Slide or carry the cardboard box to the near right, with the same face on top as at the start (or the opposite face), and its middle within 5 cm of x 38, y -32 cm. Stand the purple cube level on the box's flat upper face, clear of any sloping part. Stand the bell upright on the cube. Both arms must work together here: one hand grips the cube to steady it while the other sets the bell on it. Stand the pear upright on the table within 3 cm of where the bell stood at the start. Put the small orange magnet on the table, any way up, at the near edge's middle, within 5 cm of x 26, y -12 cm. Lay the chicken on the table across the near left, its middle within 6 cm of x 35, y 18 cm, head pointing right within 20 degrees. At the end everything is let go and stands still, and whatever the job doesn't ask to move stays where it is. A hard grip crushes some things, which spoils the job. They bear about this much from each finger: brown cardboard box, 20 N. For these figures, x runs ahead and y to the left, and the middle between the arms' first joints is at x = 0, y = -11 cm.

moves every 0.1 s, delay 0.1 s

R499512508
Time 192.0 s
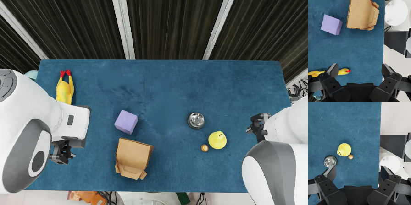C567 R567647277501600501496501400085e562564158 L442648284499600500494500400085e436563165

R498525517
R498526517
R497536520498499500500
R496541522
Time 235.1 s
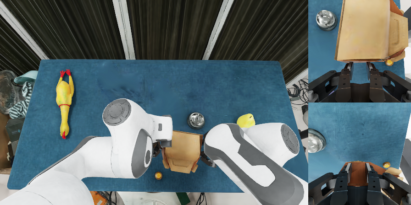C567 R541691285457590509479500402027e561555195 L506688291531595500496501400027e445556210

R538495515500495502500 L557507506499495500500
R533496515500495502500 L552507506499496500500
R535498515499495502500 L555508506499496500500
R537501516499494501500 L557509507499496501500
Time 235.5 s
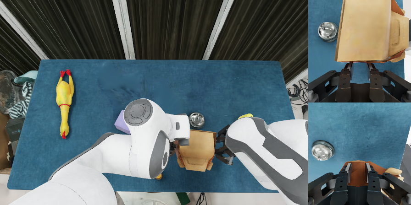C567 R553690287457590509481501402027e563555196 L518688291531595500501500400027e450557214

R533503515499494501500 L553509506500497501500
R533514515498495502500 L552519507500497501500
R531524514498495502500 L551529506
R523525512498495502500 L543529505500498500500
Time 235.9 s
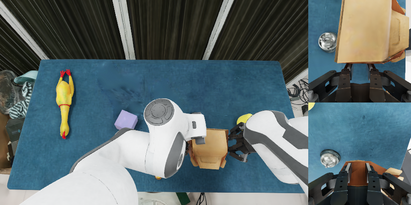C567 R565690289457590509484502401027e565556200 L529689292531595501504500400027e454559219

R513536510497496502500 L534539505
R504543510498497502500 L525546505
R499540510498498502500 L519541505
R498540510 L518539505
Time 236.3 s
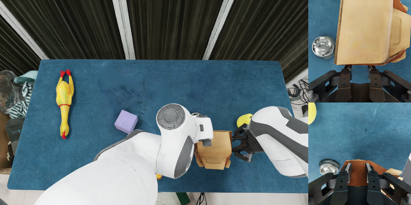C567 R570698289455589506487501401027e567557210 L534699292530596501505500400027e461563226

R497539510 L517536506
R496534511 L516530507
R496530510 L516525507
R496525510 L516520507
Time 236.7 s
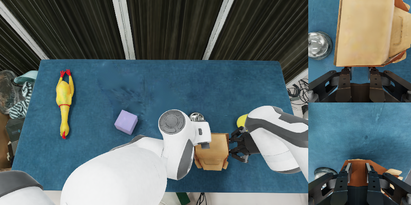C567 R570707289455589505488499401027e568559219 L535708292529596501506499400027e465567232

R496521510 L516516506
R496517509 L516511506
R496514509 L516508506
R497511508 L513506506
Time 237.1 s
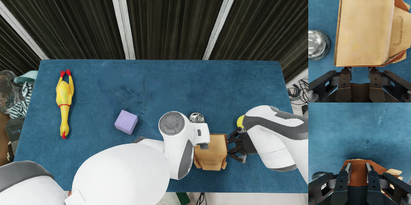C567 R570711290455589505488499401027e569561224 L535712292529596501506499400027e467569235

R499510508 L511504505
R502509508 L508503505
R506508507 L504503505
R509508507 L501503505
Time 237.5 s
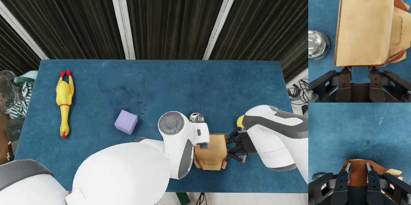C567 R570711290455589505488499401027e569561224 L535712292529596501506499400027e466569236

R511508506 L498503505
R513508505 L497503505
R515508504 L494503504
R517508503 L492503504
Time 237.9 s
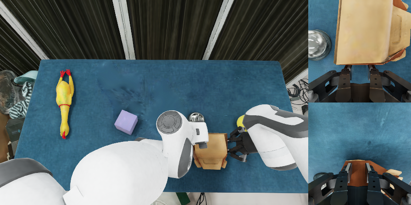C567 R571711291455589505488500401027e569561225 L534712293530595501505499400027e466569236

R518508503 L491503504
R516508503 L492503503
R513508503 L493503502
R511508502 L494503501
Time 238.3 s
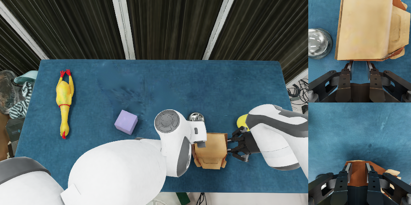C567 R573711291455589506487500401027e570561225 L533712293531595501505499400027e465569237

R510509502 L495503501
R510508501 L495503501
R507506501 L495503502
R504504501 L495502502
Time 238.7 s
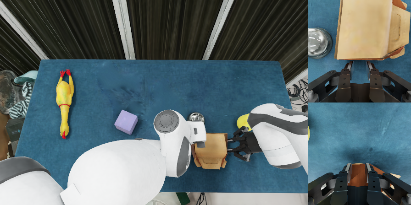C567 R575712291455589505488500401027e570562227 L533712293531595501505499400027e465569237

L497502501
hold
R498498500
R498497499
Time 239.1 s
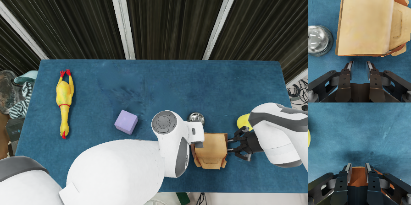C567 R576714292455589505488499401027e571563228 L532712293531595502505500400027e465569237

R498498499
R498498499
R498498499
R498498499
R498498499
R498498499
R498498499
R499498499
R499498499
R499499498
R499499498
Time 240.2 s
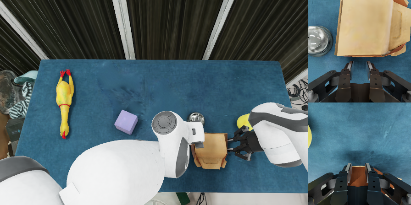C567 R576713292455589505489500401027e571563228 L532712293531595502505500400027e465569237

hold
hold
hold
hold
